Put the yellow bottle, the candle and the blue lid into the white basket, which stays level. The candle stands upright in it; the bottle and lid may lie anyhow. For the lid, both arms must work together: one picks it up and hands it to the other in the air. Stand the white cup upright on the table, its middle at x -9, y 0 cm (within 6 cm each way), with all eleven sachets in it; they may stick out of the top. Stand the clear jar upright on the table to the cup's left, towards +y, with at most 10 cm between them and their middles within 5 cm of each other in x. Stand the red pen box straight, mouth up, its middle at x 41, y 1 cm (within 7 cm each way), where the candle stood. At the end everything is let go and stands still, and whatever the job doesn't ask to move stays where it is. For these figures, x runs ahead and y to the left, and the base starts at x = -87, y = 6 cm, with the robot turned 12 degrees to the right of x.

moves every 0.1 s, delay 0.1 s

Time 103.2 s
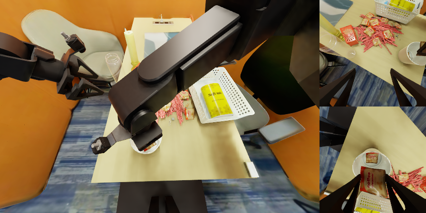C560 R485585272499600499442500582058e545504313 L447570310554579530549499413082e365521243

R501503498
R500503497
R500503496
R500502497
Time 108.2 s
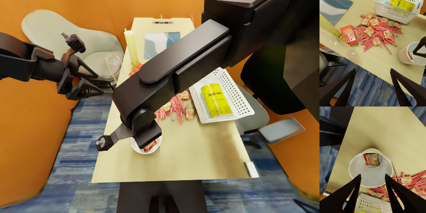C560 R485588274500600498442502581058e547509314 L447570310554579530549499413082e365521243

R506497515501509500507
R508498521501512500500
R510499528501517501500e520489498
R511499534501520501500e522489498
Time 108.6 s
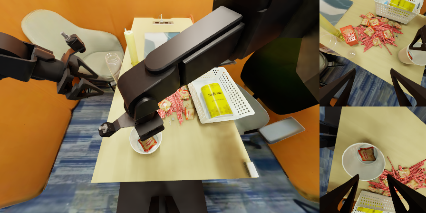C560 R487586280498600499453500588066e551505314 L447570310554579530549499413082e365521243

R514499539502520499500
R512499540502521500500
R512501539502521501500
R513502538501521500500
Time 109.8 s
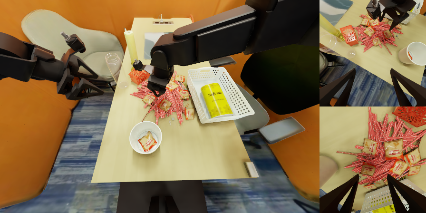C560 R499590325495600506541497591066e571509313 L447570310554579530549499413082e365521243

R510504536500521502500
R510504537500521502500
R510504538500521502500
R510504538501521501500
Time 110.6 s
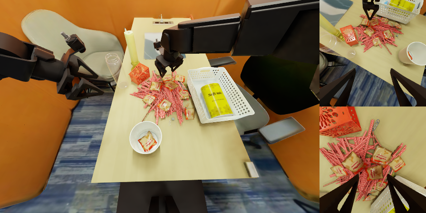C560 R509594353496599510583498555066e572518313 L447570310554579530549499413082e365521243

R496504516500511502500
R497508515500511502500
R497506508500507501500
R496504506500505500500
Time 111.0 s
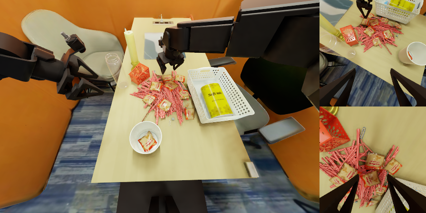C560 R509596358496599511590499544066e571520314 L447570310554579530549499413082e365521243

R494503506500505501500
R493504505500505501500
R495505504500505501500
R494503502500503501500
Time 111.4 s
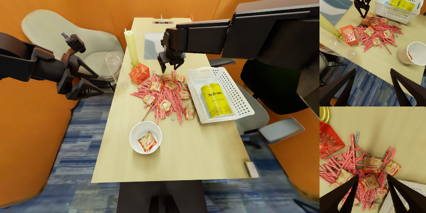C560 R510597361497599512593498536066e569522314 L447570310554579530549499413082e365521243

R493503501499503501500
R493505501499503501500
R493506501500503501500
R493504499
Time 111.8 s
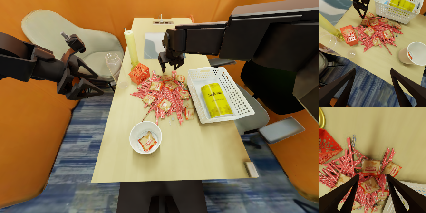C560 R511600363497599512596499530066e568523314 L447570310554579530549499413082e365521243

R492501498
R491499498
R491499498
R492499498
R492499497
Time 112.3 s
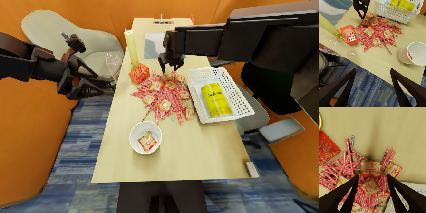C560 R510600363497599512596499529066e568524314 L447570310554579530549499413082e365521243

R494499498
R497499499
hold
hold
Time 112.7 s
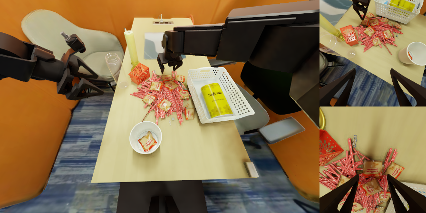C560 R509600363497599512596500530066e567524314 L447570310554579530549499413082e365521243

hold
R499503500500502500500
R499508500500505500500
R498512499499505500500
R500514498499505500500
R502511501500504500500
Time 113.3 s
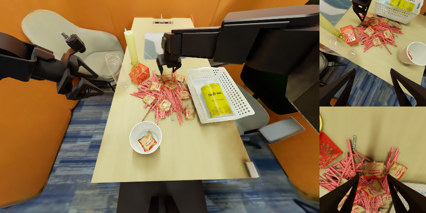C560 R508603363497599512597500525066e566526315 L447570310554579530549499413082e365521243

R502510501
R501509502
R501510501
R501506501
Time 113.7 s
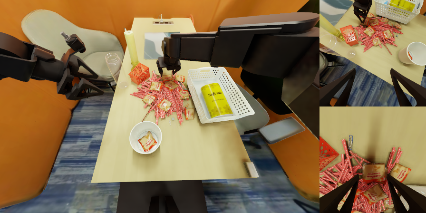C560 R508606363497599513597500522066e565528314 L447570310554579530549499413082e365521243

R502506501
R502507501
R502508501
R502509500
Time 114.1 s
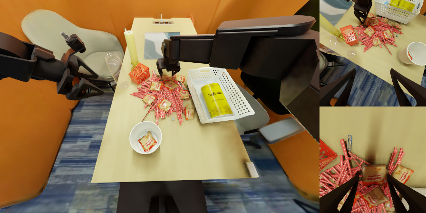C560 R508608363497599512597500522066e564530314 L447570310554579530549499413082e365521243

R502506501
R502506501
R502504501
R502503501
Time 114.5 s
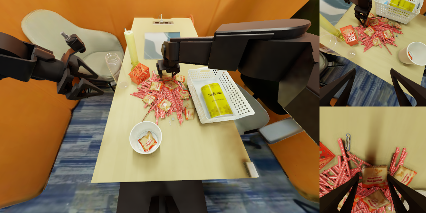C560 R508610363497599512598501522066e564531314 L447570310554579530549499413082e365521243

R503502501
R503502501
R503502501
R503502501
R502502500
R501502500
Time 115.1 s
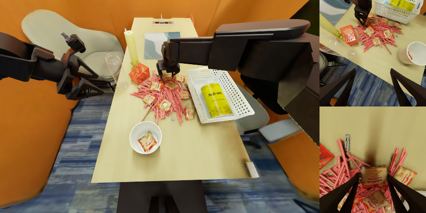C560 R508610363497599512598500522066e564531314 L447570310554579530549499413082e365521243

hold
hold
hold
hold
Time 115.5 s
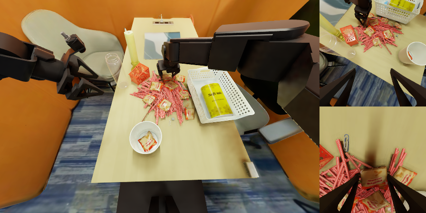C560 R508610363497599512598500522066e564531314 L447570310554579530549499413082e365521243

R500500499500500500495
R500500500500500500495
R500500499500500500495
R500500499500500500495
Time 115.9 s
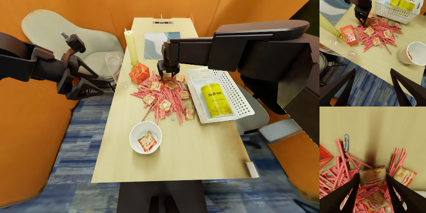C560 R508610363497599512598500522061e564531314 L447570310554579530549499413082e365521243

R500500499500500500495
R500499500500500500495
R500499500500500500495
R500500500500500500495
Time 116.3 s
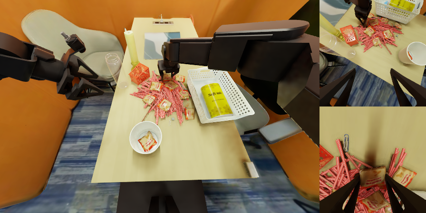C560 R508610363497599512598500522055e564531314 L447570310554579530549499413082e365521243

hold
hold
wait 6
R500498501500498500500
R500496502500497501500
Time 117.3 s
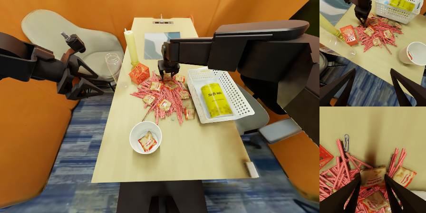C560 R508610363497599513597500523054e564531314 L447570310554579530549499413082e365521243

R502496502500495501518
R504496501500493501518
R507496502500493500511
R511496503500494500500
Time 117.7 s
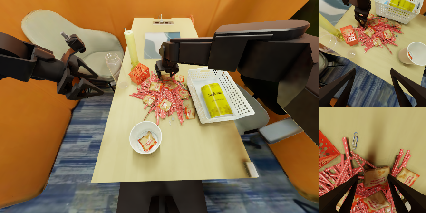C560 R506610362493599511594503533070e564531314 L447570310554579530549499413082e365521243

R510496503500497499500
R510496504
R508497504
R508498504
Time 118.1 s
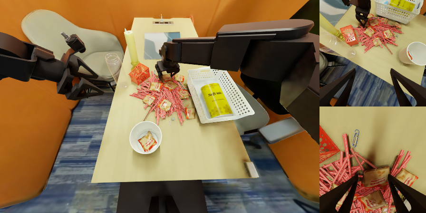C560 R506610362492599510593504536070e565531314 L447570310554579530549499413082e365521243

R507499504
R507500503
R507501503
R507501503
R507501503
R507501503
R507501502
R507501502
R507501502
R506501502
R506501502
R506501502
R506500502
R506500502
R506500502
R506500502
R505500502
R506500502
R506500502
R503497502
R500493502500500500500
R499489503
R500486503
R502484502
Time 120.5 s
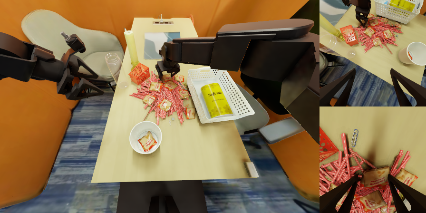C560 R507610362493599509593503536070e566530314 L447570310554579530549499413082e365521243

R503479503
R505475504
R506474505
R505475504
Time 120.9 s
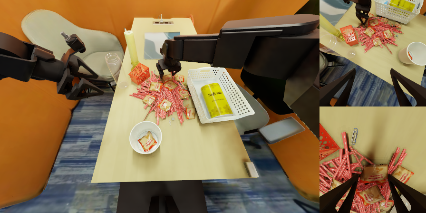C560 R509607362494599509593503536070e567528314 L447570310554579530549499413082e365521243

R505475503
R502479503
R500483505
R498487504
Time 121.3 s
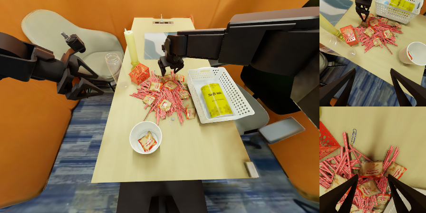C560 R511603362494599509593502536070e569526314 L447570310554579530549499413082e365521243

R498488504
R498488503
R498488504
R499489503
R500493503
R500496501
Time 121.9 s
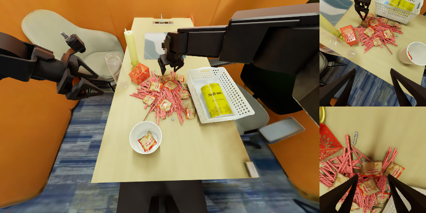C560 R510601362493599510593503536070e570525314 L447570310554579530549499413082e365521243

hold
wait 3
R498503502
R497507503500499501500
R496510504499498501500
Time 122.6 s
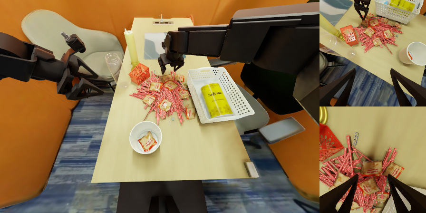C560 R510601363492599510593503537070e570524314 L447570310554579530549499413082e365521243

R497513504
R497515502
R495518497
R495521494
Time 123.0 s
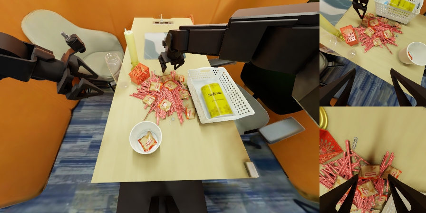C560 R511601366491599511593504537070e569525314 L447570310554579530549499413082e365521243

R496521495
R496519496
R496519496
R496518495
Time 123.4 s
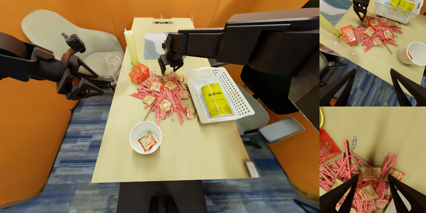C560 R510604366491599511593505537070e568527314 L447570310554579530549499413082e365521243

R497519495
R497518495
R497517495
R496516495
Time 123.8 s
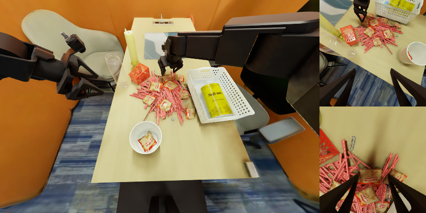C560 R510606366491599511593505537070e568528314 L447570310554579530549499413082e365521243

R496515495
R496514495
R497514495
R497513495
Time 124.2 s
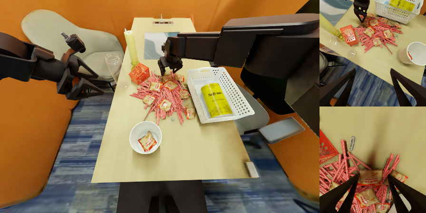C560 R510607366491599511593505537070e567529314 L447570310554579530549499413082e365521243

R497513494
R497513494
R498510494
R500505498
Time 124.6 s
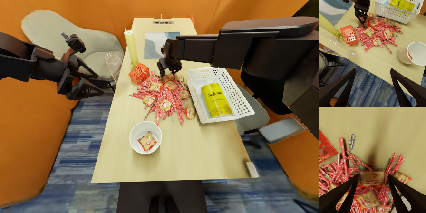C560 R509609365491599509593505538070e567530314 L447570310554579530549499413082e365521243

hold
hold
hold
hold
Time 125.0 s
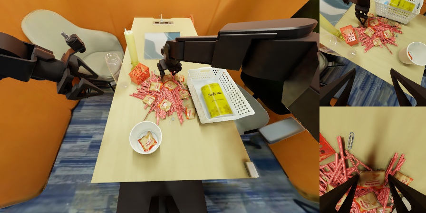C560 R509610365491599509593504537070e566531314 L447570310554579530549499413082e365521243

R500501500
hold
R500502500
R500502499
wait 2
R500500499500499500495
R500501499500499500495
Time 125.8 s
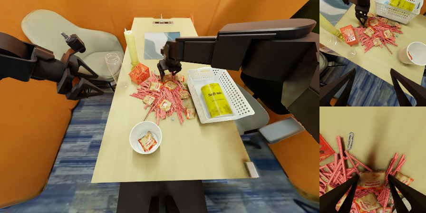C560 R509611365491599510593504538069e566531314 L447570310554579530549499413082e365521243

R500500499500500501495
R500500500500500500495
R501500500500500500495
R500499500500500500495
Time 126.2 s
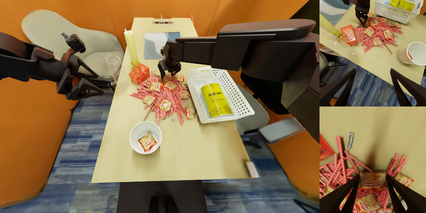C560 R509611365491599510592504538061e566531314 L447570310554579530549499413082e365521243

R501499500500500500495
R500499500500500500495
R500499500500500500495
R500499500500500500495
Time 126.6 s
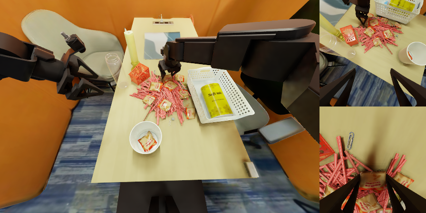C560 R509611365491599510592504538059e566531314 L447570310554579530549499413082e365521243

R500499500500500500508
hold
hold
hold
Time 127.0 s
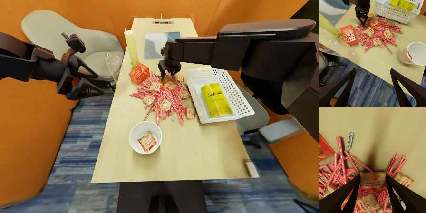C560 R509611365491599510592504538059e566531314 L447570310554579530549499413082e365521243

R500497500
R500495501
R500492501
R500488502
R499485502501500500500
R500481505
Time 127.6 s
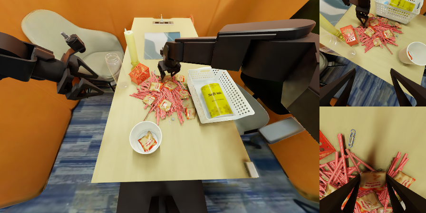C560 R508611363492599508592504539059e566531314 L447570310554579530549499413082e365521243

R501482507
R503486507
R503491506
R503492505
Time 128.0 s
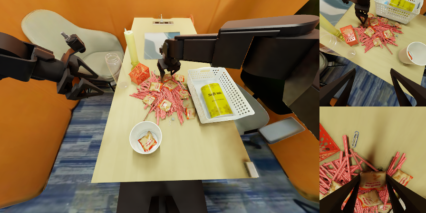C560 R508608363492599509592504539059e566529314 L447570310554579530549499413082e365521243

R503492506
R503492505
R503492505
R502494504
R501498502
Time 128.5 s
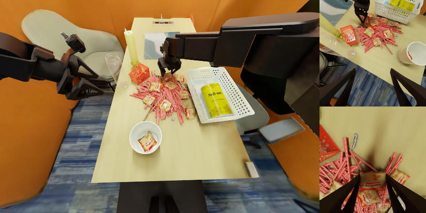C560 R509607365492599510592504539059e567528314 L447570310554579530549499413082e365521243

hold
hold
R499494497501499501500
R498489494
R496483484500495500500
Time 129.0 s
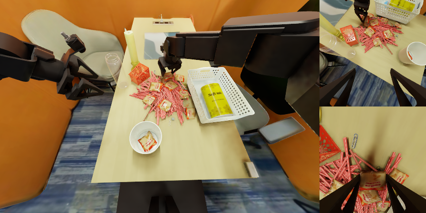C560 R509605364492599510592504538059e568527314 L447570310554579530549499413082e365521243

R491480477500492499500
R488481469500490499500
R488484465499488499500
R491488467499489499500
